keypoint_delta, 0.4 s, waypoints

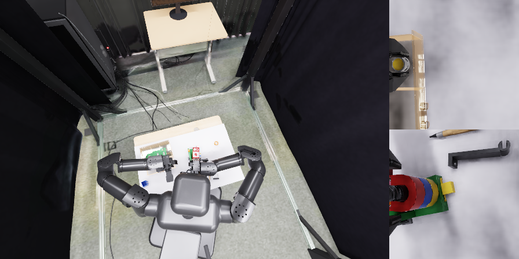R 32 1180 218, -1 94 33, -100 -1 0, 58. L -176 1244 209, -2 100 7, -98 -1 -22, 20. Camera 1294, 2 92 38, 100 -2 0

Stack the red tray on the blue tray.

R505474508496499505505503494 L500500500507500501494500498
